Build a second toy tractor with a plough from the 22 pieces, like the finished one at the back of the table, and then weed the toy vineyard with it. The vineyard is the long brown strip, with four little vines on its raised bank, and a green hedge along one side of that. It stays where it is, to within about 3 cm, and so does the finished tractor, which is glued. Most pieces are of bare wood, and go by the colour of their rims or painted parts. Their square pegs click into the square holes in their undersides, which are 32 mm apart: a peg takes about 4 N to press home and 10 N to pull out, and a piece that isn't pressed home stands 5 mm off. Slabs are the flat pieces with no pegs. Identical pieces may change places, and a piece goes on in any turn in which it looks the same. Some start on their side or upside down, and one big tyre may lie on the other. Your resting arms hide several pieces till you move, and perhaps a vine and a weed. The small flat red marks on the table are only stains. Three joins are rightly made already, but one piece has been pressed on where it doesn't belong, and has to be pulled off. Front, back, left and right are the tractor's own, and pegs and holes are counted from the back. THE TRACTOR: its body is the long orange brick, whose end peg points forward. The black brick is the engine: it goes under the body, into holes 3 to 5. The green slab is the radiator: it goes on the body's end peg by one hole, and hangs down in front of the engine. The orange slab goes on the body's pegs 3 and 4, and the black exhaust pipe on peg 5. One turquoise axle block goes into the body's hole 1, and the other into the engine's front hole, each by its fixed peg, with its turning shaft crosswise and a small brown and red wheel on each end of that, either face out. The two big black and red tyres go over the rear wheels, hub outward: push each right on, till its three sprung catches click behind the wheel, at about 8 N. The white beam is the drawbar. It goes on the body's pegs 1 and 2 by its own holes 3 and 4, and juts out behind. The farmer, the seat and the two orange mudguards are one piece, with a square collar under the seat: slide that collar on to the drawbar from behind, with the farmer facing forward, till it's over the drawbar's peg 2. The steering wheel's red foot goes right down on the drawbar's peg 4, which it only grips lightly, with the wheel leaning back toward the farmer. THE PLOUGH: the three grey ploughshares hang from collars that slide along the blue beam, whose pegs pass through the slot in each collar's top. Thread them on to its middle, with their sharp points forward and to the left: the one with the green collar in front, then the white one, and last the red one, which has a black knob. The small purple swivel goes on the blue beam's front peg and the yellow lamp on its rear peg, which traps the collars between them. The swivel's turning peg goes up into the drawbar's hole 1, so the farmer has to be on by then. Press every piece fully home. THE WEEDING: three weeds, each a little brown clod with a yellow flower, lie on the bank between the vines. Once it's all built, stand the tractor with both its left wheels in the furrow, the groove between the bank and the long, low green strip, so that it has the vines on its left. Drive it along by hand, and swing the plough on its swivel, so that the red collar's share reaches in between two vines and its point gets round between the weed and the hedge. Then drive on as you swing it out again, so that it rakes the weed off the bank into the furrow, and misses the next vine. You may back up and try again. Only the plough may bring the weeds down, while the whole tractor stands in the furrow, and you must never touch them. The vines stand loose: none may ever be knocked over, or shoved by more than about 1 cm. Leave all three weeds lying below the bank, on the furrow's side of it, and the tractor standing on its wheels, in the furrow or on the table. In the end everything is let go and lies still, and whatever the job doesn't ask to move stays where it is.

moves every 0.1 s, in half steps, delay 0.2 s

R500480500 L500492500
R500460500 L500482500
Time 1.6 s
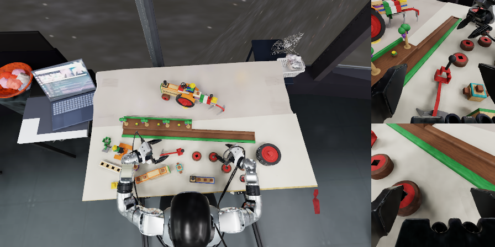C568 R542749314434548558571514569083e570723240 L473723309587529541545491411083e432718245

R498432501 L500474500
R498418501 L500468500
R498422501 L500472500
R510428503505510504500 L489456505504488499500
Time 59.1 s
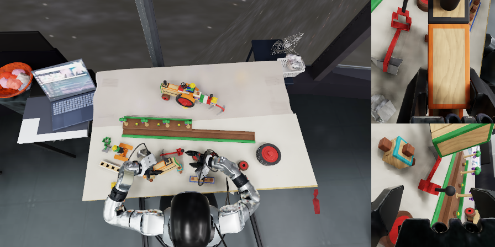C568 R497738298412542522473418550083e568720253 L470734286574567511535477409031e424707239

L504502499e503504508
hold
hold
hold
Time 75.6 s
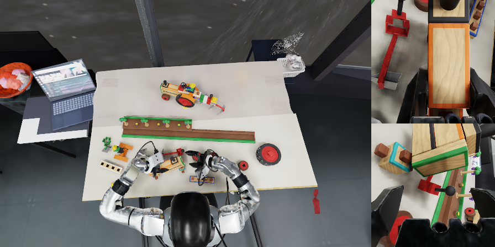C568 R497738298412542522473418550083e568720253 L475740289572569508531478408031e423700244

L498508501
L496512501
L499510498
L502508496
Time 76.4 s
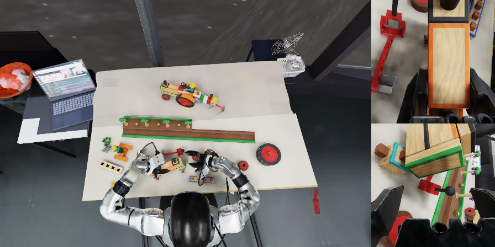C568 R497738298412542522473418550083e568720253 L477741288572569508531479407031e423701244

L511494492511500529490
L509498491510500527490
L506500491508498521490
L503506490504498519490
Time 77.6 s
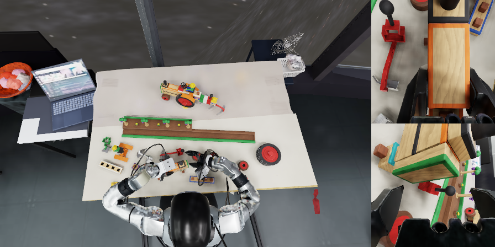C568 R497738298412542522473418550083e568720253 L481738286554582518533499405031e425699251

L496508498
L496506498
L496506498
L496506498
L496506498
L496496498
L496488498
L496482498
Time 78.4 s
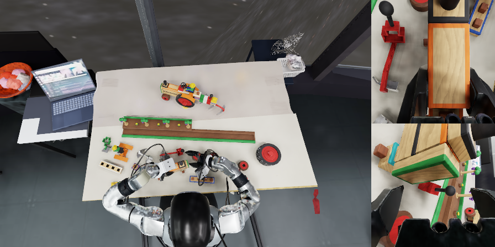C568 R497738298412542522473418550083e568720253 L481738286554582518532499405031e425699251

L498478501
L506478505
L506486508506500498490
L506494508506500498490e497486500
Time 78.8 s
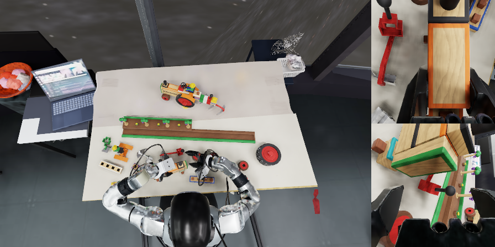C568 R497738298412542522473418550083e568720253 L479737285552584516534497406031e425699252

L506496508506502498490e496486498
L507494507505502496490
L509492506504502495490
L509488509506502495490
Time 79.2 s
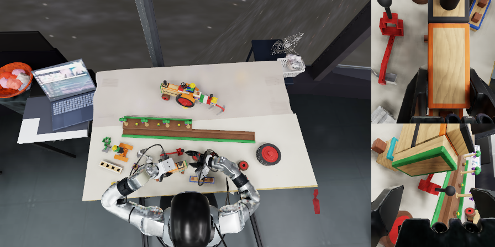C568 R497738298412542522473418550083e568720253 L479738284551585516534497406031e425697252

L507488507506502495490
L506490508
L505492506
L504494505
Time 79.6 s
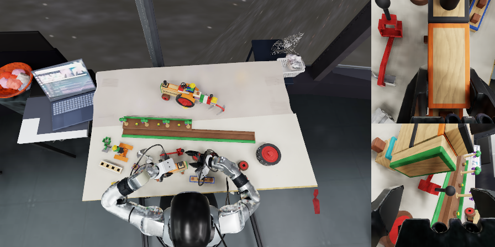C568 R497738298412542522473418550083e568720253 L480738285552584516533498406031e425697251

L502496503
hold
hold
hold
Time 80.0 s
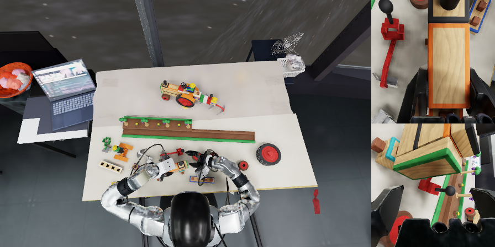C568 R497738298412542522473418550083e568720253 L480737285553583517533499406031e424697250

hold
L495500494509500496490
L491502484519500491490
L490502480528502487490
L497494485532504486490
L501490494526504491490
L502486499524506492490
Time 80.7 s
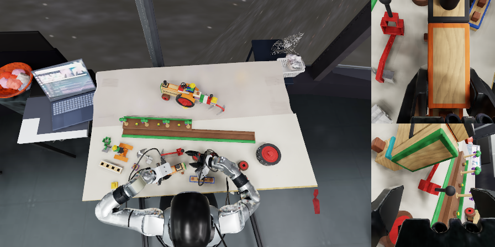C568 R497738298412542522473418550083e568720253 L478739282556579525536504407031e421695241

L502488499524504492490
L498492494524504492490e499478458
L502486503523504494490e500484473
L505490506515504497490
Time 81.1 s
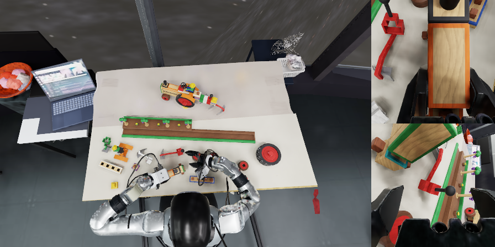C568 R497738298412542522473418550083e568720253 L476739280559573533536512408031e420691232

L503496508509502499490
L502506499
L502510496
L502508496
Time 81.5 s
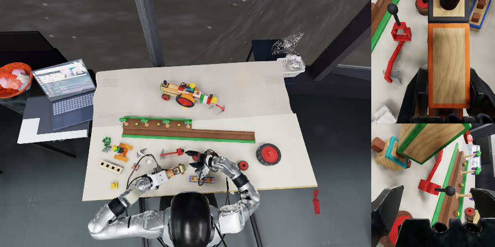C568 R497738298412542522473418550083e568720253 L476738281561569538535520408031e420689229

L502506496e501492502
L501504494e500492500
L503504493
L503504493
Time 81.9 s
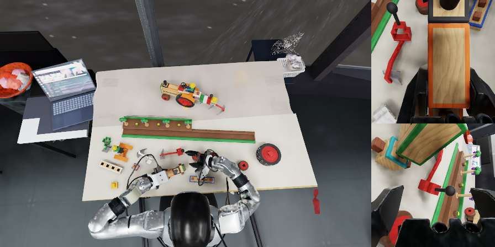C568 R497738298412542522473418550083e568720253 L476738281561569538534521408031e420689230

L502502496
L502502496
L502500496
hold
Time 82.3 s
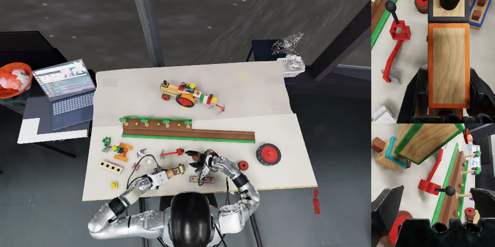C568 R497738298412542522473418550083e568720253 L476739281561569538535520408031e420689230

hold
hold
hold
hold
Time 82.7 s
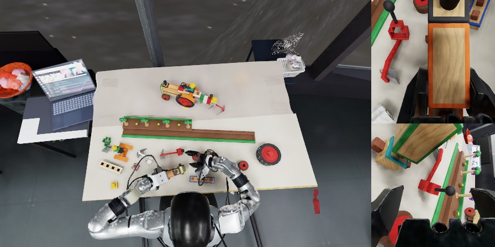C568 R497738298412542522473418550083e568720253 L476739280561569538535519408031e420689230

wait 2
L503502498502502499490
L505504496
L505508496
L502510499
L500510500
L499512498
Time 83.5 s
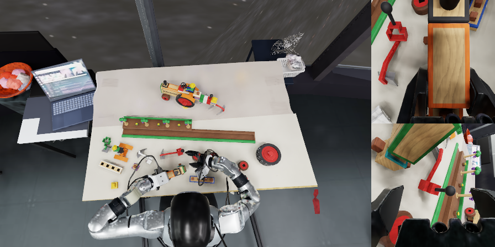C568 R497738298412542522473418550083e568720253 L477739280562569537534519408031e420689230

L499508506e500496507
L500504510e501496512
L500502510497500502490
L502502506488498504490
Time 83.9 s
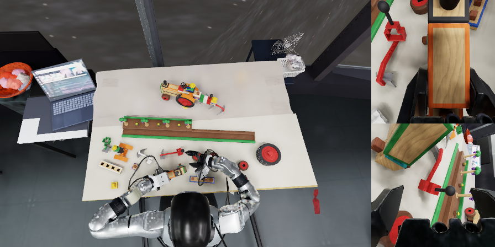C568 R497738298412542522473418550083e568720253 L478740280562569538533520408031e420690231

L500500507477498509490
L501502504468498514490
L503508498465498513490
L498516494463496517490
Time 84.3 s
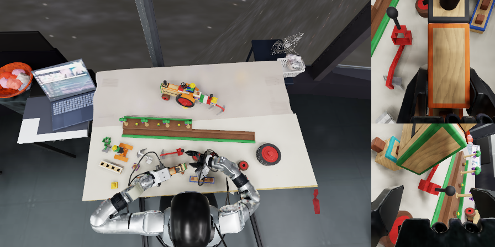C568 R497738298412542522473418550083e568720253 L479738284561571535532518407031e421691236

L492518496469494515490
L492516499475496513490
L490516497478496511490
L494510499486496508490
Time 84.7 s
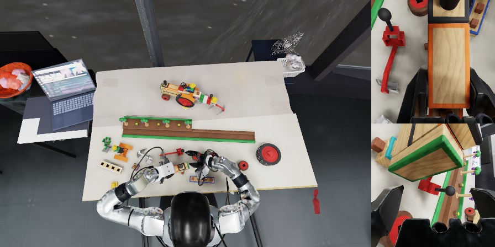C568 R497738298412542522473418550083e568720253 L481738284556580522530506405031e423695246

L490510497490496507490
L490510497494496505490
L490510497494496505490
L489510498495496504490
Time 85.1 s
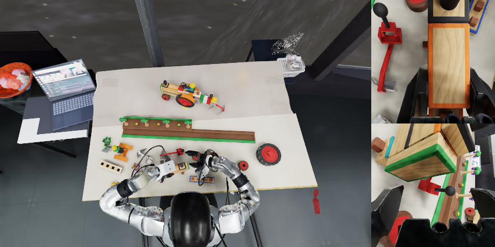C568 R497738298412542522473418550083e568720253 L481738284554582519530502405031e424696250

L490510497495498504490
L490508497495498504490
L490510497495498504490
L490510497495498504490
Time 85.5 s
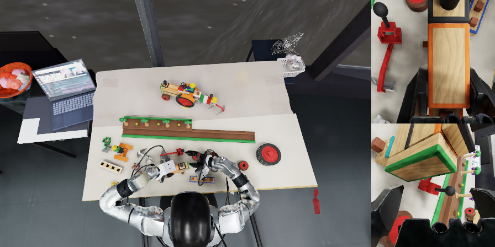C568 R497738298412542522473418550083e568720253 L481738284555582518531501405031e424696249

L490508497496498505490
L490500497496498505490
L493492497496498505490
L492486499495496504490
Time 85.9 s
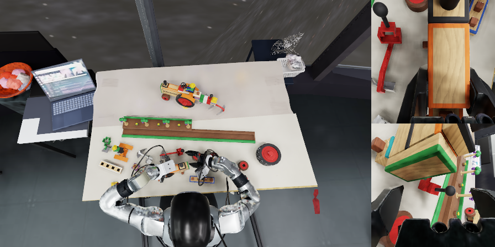C568 R497738298412542522473418550083e568720253 L481738284555582518530501405031e424696250

L494482502
L498486504
L500492507
L500498507
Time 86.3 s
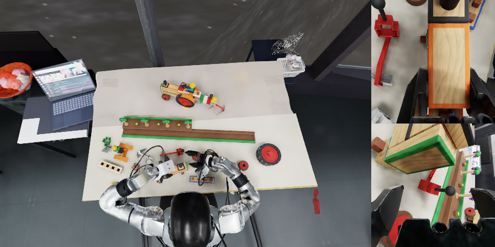C568 R497738298412542522473418550083e568720253 L480737283552584515532498405031e424695250

L501502509
L501500509
L501498509
L500496507
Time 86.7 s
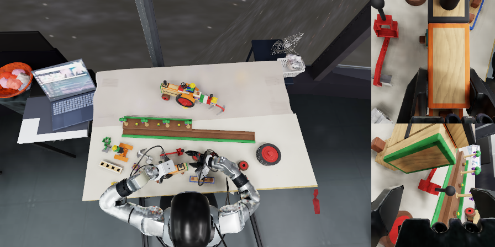C568 R497738298412542522473418550083e568720253 L480737283552584515532497405031e424695250

L500496507
L500496507
L500496507
L500496507
L500496507
L501496504
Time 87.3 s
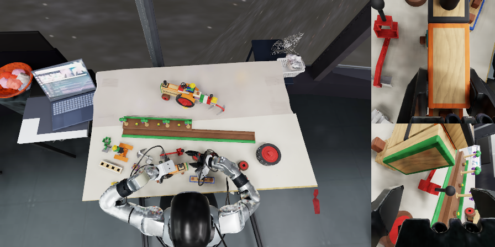C568 R497738298412542522473418550083e568720253 L480737283553584515532497405031e424695250

L501498504
hold
hold
hold
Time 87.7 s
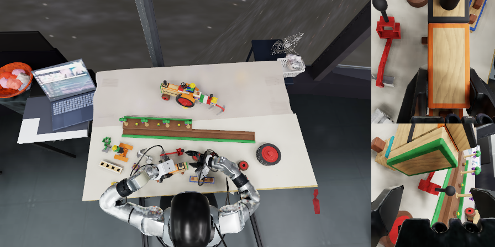C568 R497738298412542522473418550083e568720253 L480737284553584516532498405031e424695250

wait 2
L497494502501500502490
L494490505501500504490
L492494503
L494502499
L498508497
L498510497
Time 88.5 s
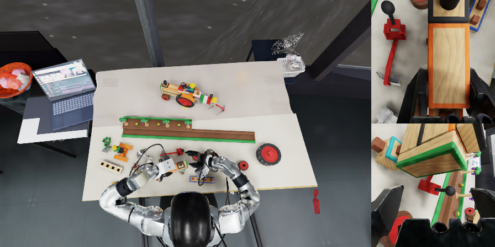C568 R497738298412542522473418550083e568720253 L480735285551584518532501405031e424695251

L499508498
L500506497
L500504497
L500504497
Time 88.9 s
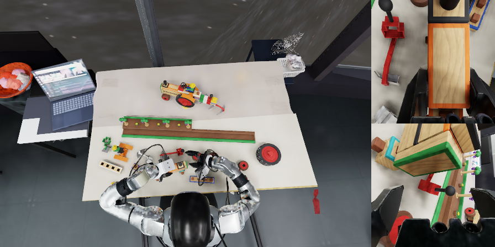C568 R497738298412542522473418550083e568720253 L479736285551584517532500405031e424695251

L498502497
L499502498
hold
hold
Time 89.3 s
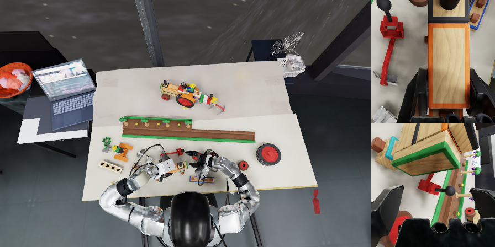C568 R497738298412542522473418550083e568720253 L479737284551584517532500405031e424695251

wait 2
L500500497500500497490
L499502498
L500504500
L502502503
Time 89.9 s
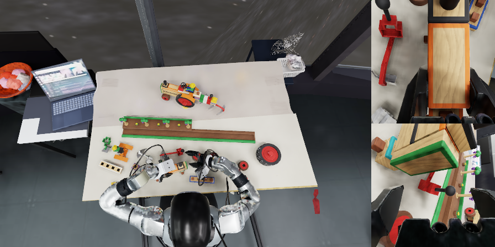C568 R497738298412542522473418550083e568720253 L479737284551584516532499405031e424695250

L501506502
L502508499
L499508498
L500508500
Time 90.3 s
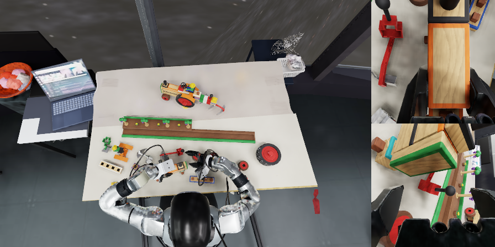C568 R497738298412542522473418550083e568720253 L479738284552584517532499405031e424695250

L500508500
L500506500
hold
hold
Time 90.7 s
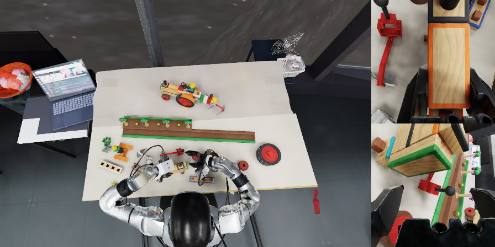C568 R497738298412542522473418550083e568720253 L479739284552584517532500405031e424696250

hold
L496510495497500502490
L494518495494500505490
L489522491492498506490
L485522489490496507490
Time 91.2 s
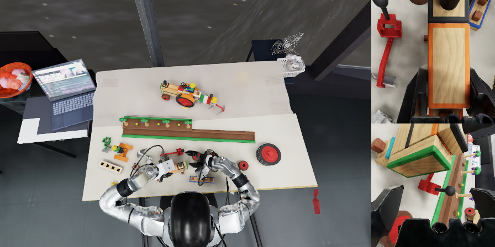C568 R497738298412542522473418550083e568720253 L480739284552584517532500405031e424696250

L485518489490496507490
L483520487490496507490
L485518486490496507490
L485518486491496509490
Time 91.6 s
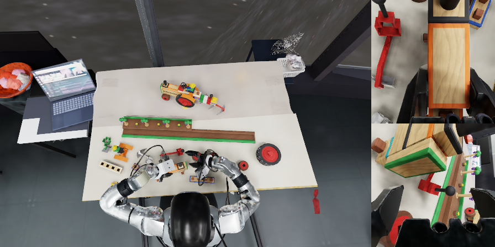C568 R497738298412542522473418550083e568720253 L479740285552584516531499405031e424697250

L485518486491496509490
L485518486490496507490
L493510493495496504490
L499502498498500501490
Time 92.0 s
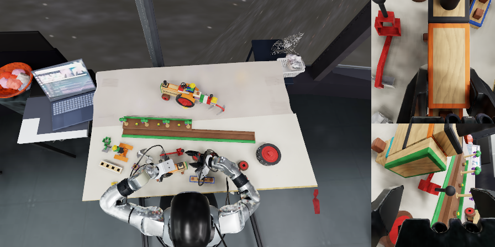C568 R497738298412542522473418550083e568720253 L479740285552584516531499405031e424697250

L503498500502500499490
L507494503503502498490
L504494502
L502496503
L501496502
